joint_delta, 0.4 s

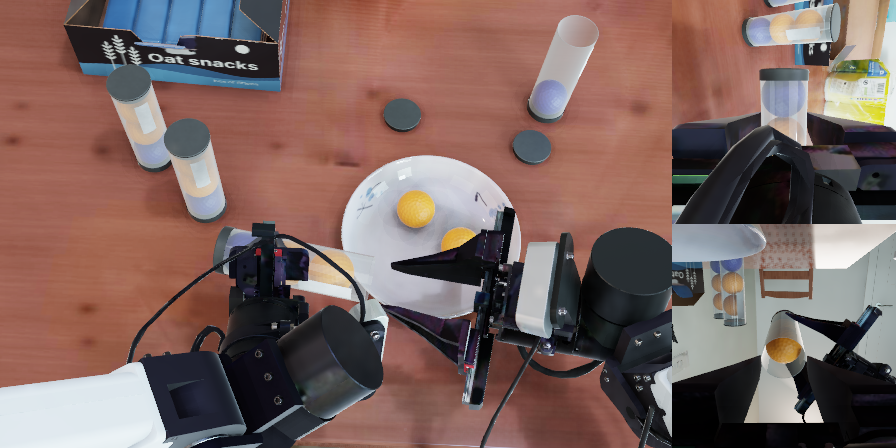R joints 22 93 21 58 -53 -14, 246 -44 122, 21 97 -14, -98 21 -1, 37. L joints -66 87 47 -14 -53 46, 268 68 122, 87 4 -50, 50 -6 86, 41. Camera -3 6 741, 44 1 -90, 4 -100 1

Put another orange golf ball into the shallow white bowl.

R503501498507502502499 L490513528454470511459
